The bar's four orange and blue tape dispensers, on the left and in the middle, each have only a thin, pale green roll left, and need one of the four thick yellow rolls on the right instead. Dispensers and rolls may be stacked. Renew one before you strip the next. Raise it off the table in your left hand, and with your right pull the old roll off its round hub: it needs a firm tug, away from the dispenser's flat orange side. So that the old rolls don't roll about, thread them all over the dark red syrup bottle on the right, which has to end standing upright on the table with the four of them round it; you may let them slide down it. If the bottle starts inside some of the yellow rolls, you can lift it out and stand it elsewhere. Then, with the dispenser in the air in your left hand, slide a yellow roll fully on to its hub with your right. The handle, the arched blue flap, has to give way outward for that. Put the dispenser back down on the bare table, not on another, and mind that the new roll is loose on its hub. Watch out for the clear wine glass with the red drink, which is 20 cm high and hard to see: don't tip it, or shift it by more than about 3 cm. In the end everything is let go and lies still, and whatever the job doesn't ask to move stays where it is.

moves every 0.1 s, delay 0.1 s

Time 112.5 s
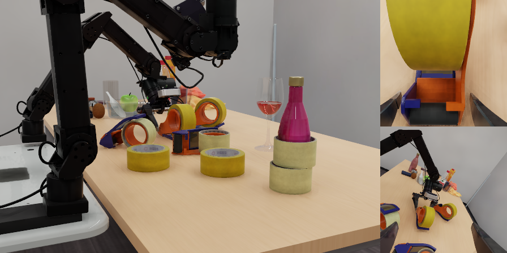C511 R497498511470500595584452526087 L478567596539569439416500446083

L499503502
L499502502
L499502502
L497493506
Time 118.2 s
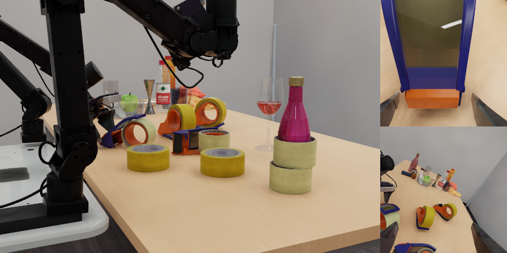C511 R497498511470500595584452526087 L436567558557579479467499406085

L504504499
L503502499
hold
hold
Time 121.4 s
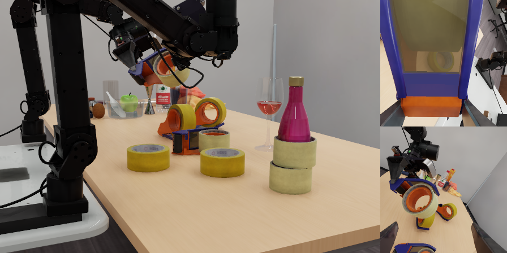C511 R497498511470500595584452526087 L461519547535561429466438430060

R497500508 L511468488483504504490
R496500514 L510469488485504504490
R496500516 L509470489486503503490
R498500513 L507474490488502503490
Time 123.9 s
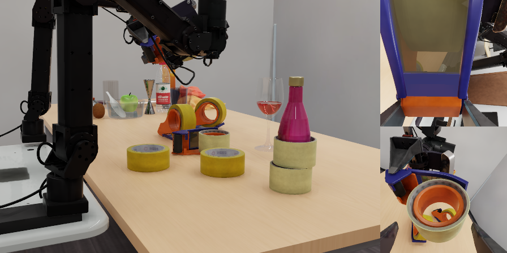C511 R493498529471500596584451525087 L468503542527543414468420450060

R499499512
R498499512
R497500512
R498500507
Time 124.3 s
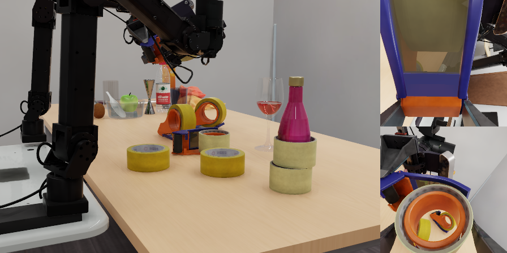C511 R492498534471500596583451525087 L468503542527543414468420450060

R499500506
R498499506
R498500507
R498500507
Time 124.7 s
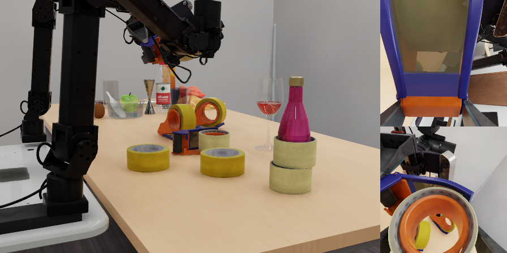C511 R491498537471500596583451525087 L468503542527543414468420450060

R498499507
R499499506
R500500503
hold
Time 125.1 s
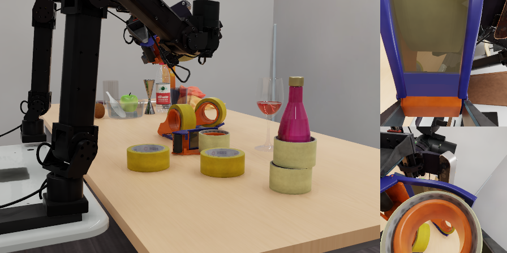C511 R491498539471500596583451525087 L468503542527543414468420450060

hold
hold
R500499500501500500460 L500500500500500500529
R500499500501500500460 L500500500500500500529
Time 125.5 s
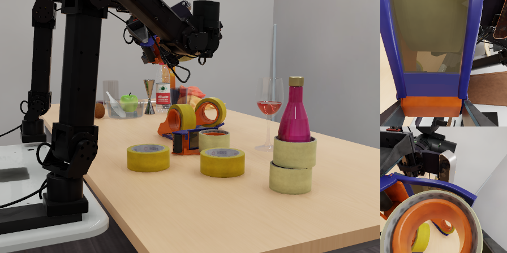C511 R491498539471500596583451525086 L468503542527543414468420450062

R500499500501500500460 L500501500501500501523
R499497499501500499460 L500504501502499502506
R499497499501500499460 L500505502502499502500
R499498499 L500505502502499502500
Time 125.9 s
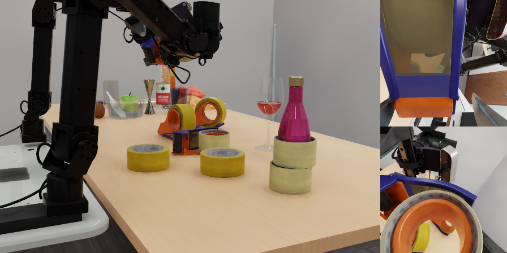C511 R491499540471500596584451525085 L469502541527541413467419451087

R499498499 L499504501
R499498500 L499503500
R500498500
R500499499501502501490 L497496509499497499500
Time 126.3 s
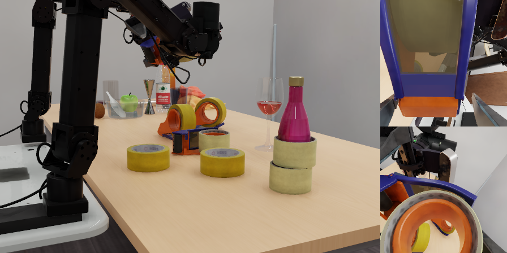C511 R491499540471500596583451525085 L468503542527543414468420450087

R500500498502504503490 L494491518498495497500
R500501496505510507490 L491486525496490493500
R501502495507515510490 L488484525493487489500
R502501494508518511490 L491485520492485487500
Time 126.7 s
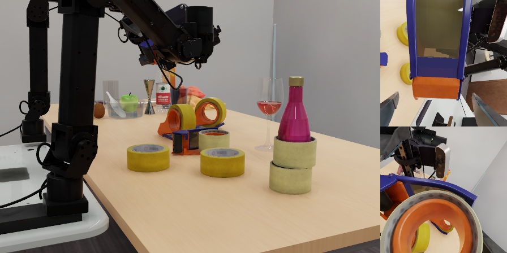C511 R490500538480496598588455516085 L466501549537540416471420448087

R503500494509519511490 L494487515492484486500
R503500494509519511490 L498490509492483486500
R503500494509519511490 L501490506492483486500
R502500494509519511490 L504490504492483486500
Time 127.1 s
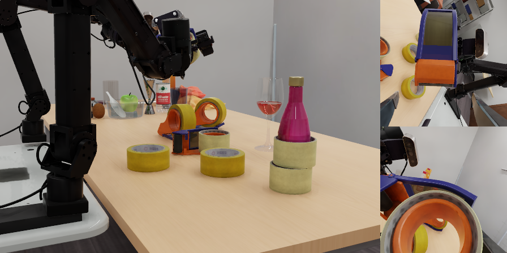C511 R489502537504486599594467492085 L462500553560525424470419449087

R501500493509519511490 L506491503492482487500
R501500493510519512490 L507490502492481486500
R501500493510519511490 L507490502493481486500
R501500493510519511490 L507490502493481486500
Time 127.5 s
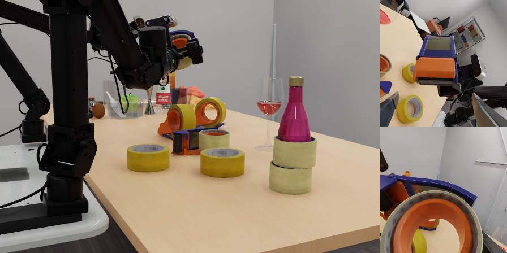C511 R488503535529479594593481467085 L463500553578509438469419450087

R500502493509519511490 L507490501493481486500
R499504494509519512490 L510490500492480485500
R499504494509519512490 L512490500492480485500
R499504495509519512490 L519487499492480485500
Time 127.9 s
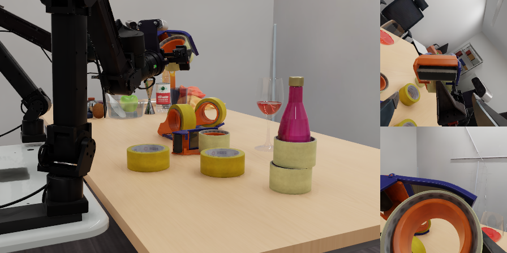C511 R486504534553476581584498445085 L465500551589493456469419450087

R499503495508518510490 L523485498493481486500
R499501496506512507490 L515486501495486489500
R500500497504507504490 L512485503497490491500
R500500499503505503490 L512485502498493493500
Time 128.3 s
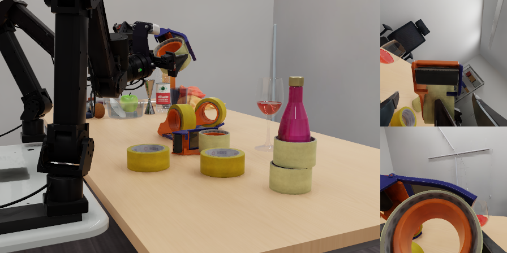C511 R485505532570477567571511430085 L473499549594480474469419450087

R499500501503503502490 L512487501499494494500
R499500501502502502490 L509488501499495494500
R499501501502502501490 L508489501499496495500
R499501501 L507489501499496495500
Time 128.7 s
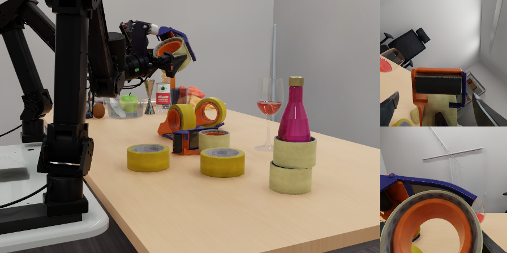C511 R485505532574477563567515427085 L478497548595477479469419450087

R498501502501501501490 L506489501499496495500
R498500502501502501490 L506490501499497495500
R498501502 L506490501500497496500
R499502501 L503491501500498496500
